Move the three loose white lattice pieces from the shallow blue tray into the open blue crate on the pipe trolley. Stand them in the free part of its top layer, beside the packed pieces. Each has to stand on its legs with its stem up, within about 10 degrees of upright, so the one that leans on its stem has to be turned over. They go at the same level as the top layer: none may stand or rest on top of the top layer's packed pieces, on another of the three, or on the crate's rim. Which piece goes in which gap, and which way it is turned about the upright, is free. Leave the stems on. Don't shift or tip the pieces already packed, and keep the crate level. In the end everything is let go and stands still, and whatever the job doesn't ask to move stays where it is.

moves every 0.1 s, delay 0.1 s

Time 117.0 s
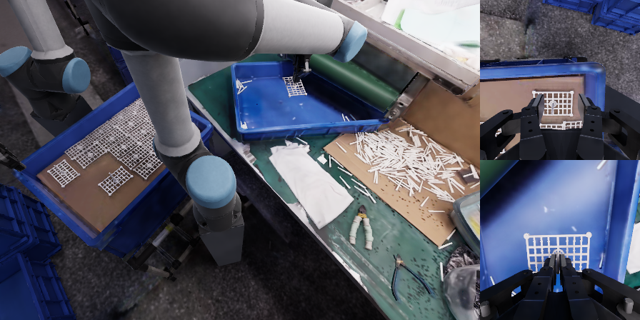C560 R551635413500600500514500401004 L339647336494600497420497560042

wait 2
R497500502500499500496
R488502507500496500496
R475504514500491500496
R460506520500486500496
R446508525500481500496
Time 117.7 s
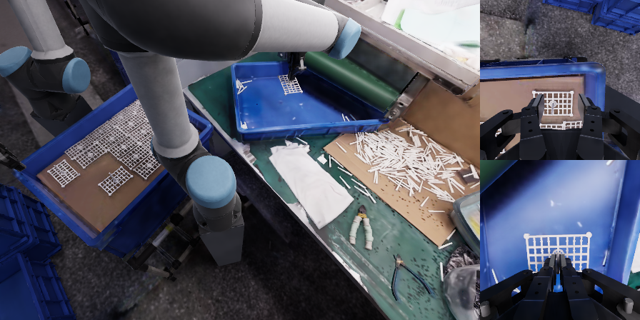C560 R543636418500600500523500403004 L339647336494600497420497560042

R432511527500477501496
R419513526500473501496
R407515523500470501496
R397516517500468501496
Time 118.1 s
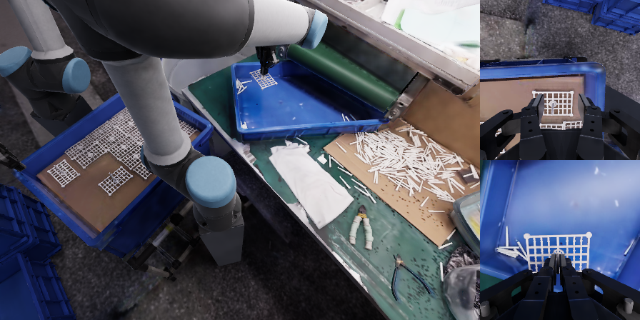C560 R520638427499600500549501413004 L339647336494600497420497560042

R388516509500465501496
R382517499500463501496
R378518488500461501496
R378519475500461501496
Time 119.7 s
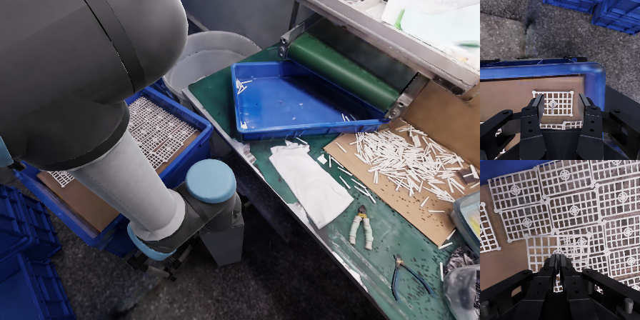C560 R384657360496600497571505570004 L339647336494600497420497560042

R489507462499487500496
R494506477499492500496
R499504489500497500496
R500503497
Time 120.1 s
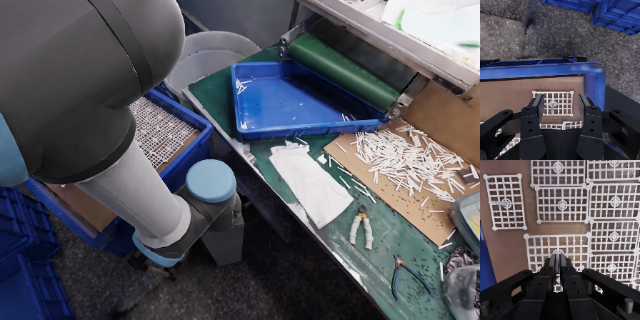C560 R380659350496600496562505578004 L339647336494600497420497560042

R501503499
R501503499
R501502499
R501502499
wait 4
R501507500
R502513500
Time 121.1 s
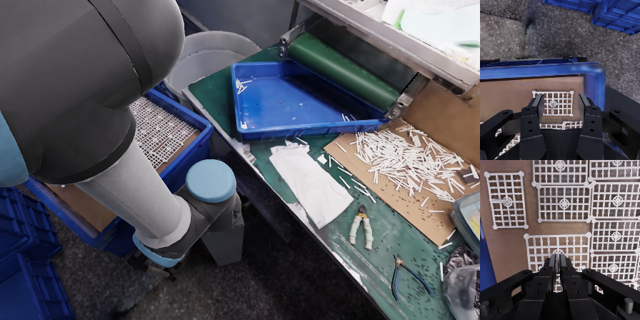C560 R380660350496600496562505578004 L339647336494600497420497560042

R502517500
R502516501
R502516501
R502511501
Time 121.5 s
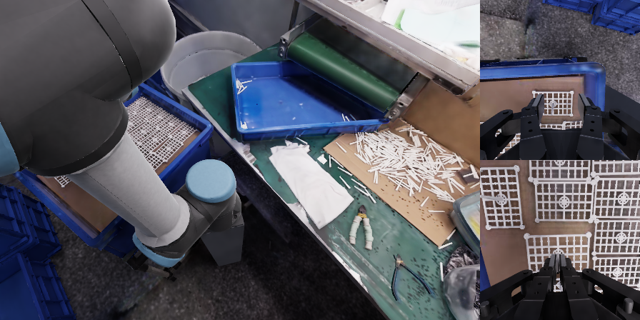C560 R381665349496600496562505578004 L339647336494600497420497560042

R501511501
R501512501
R501513501
R501510501
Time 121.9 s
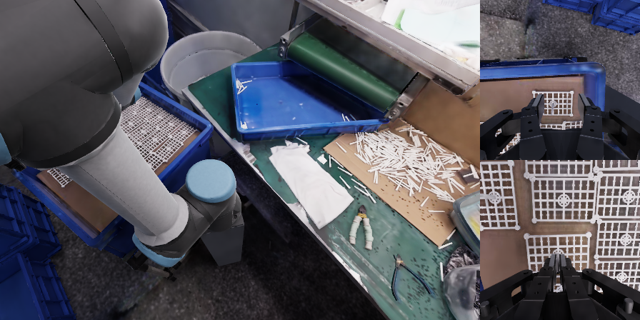C560 R381669349496600496562505578004 L339647336494600497420497560042

R500506502
R501505501
R501502501499501500538
R501501501500501500538
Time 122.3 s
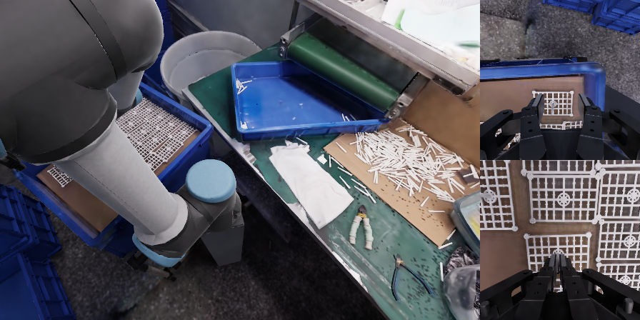C560 R381672349496600496562505578004 L339647336494600497420497560042

R500499502500501500538
R500498502500500500527
R500492502500500500515
R500486502
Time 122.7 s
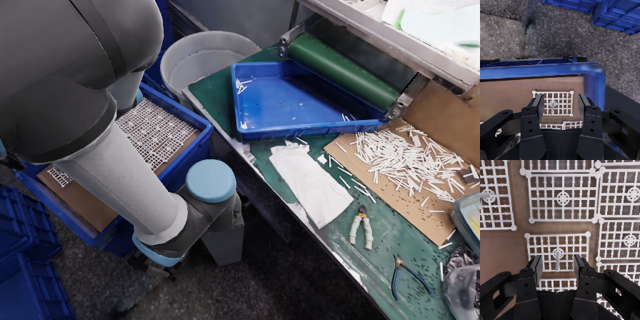C560 R381672349496600496562505578041 L339647336494600497420497560042

R499481502
R499481502
R499481502
R499481502
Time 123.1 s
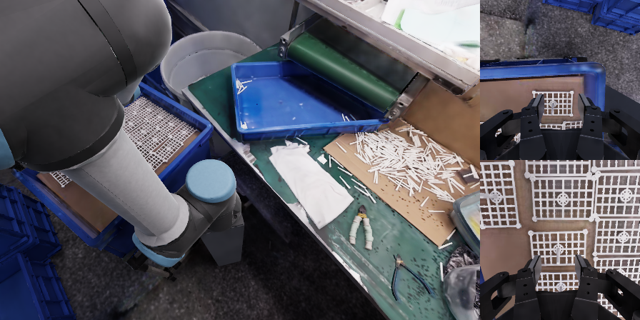C560 R381666349497600496562505578042 L339647336494600497420497560042

R499481502
R499486502
R499486501500500500540
R499484501500500500540
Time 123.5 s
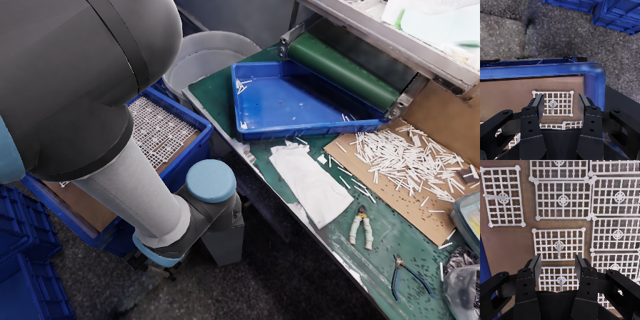C560 R381661349497600496562505578043 L339647336494600497420497560042

R499480502500500501540
R499480502500500501530
R499486502500500501518
R499492502501501500506
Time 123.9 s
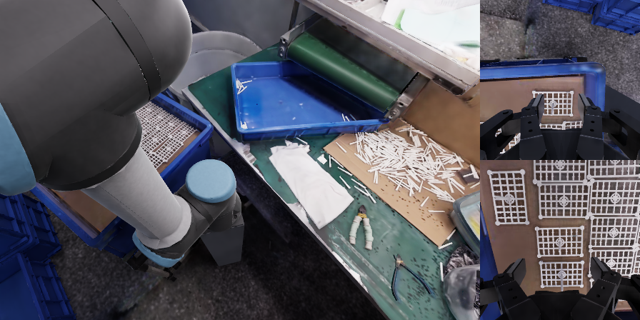C560 R381655349497600495562506578085 L339647336494600497420497560042

R499496501
R499497501
R499497501
R499497502
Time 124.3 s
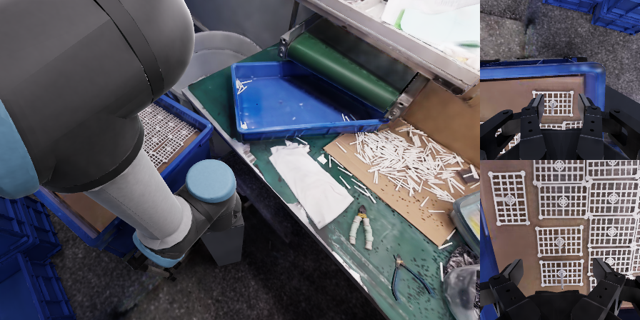C560 R381655349497600496562505578085 L339647336494600497420497560042

R500498501
hold
hold
hold
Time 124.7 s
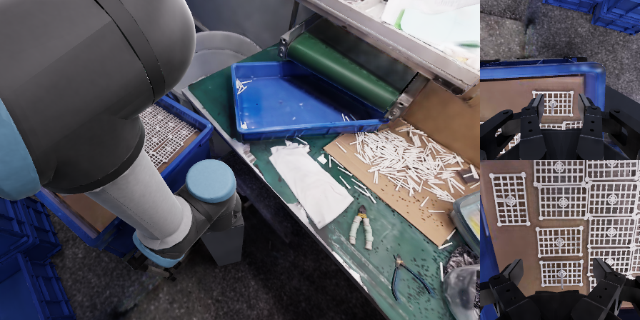C560 R381654349496600496562505578085 L339647336494600497420497560042

hold
hold
hold
hold
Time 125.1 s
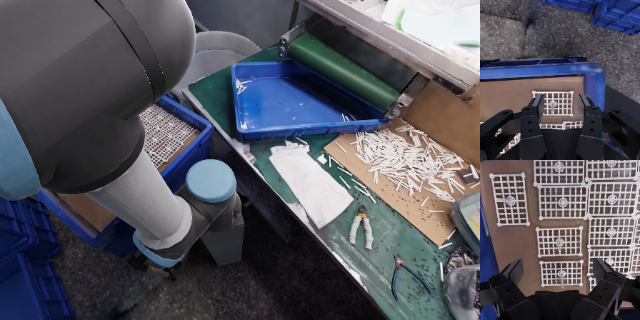C560 R381654350496600496562505578085 L339647336494600497420497560042

hold
hold
hold
hold
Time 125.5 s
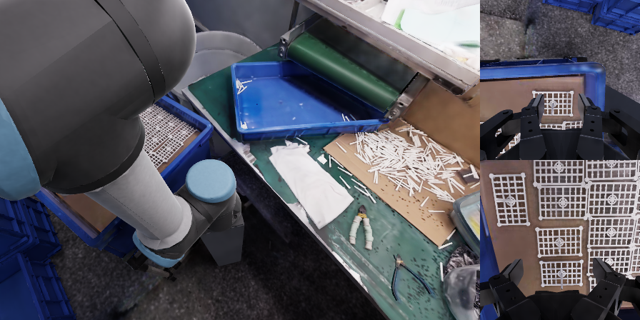C560 R381654350496600496563505578085 L339647336494600497420497560042

hold
hold
hold
hold
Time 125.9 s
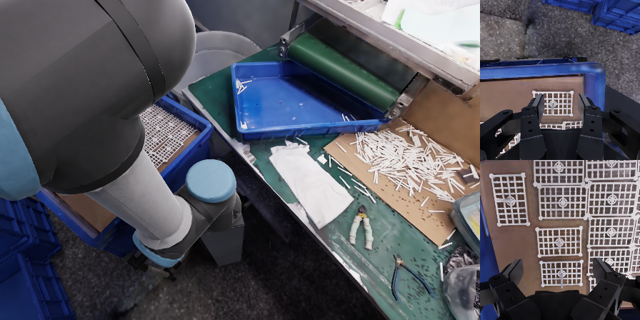C560 R381654350496600496563505578085 L339647336494600497420497560042

done
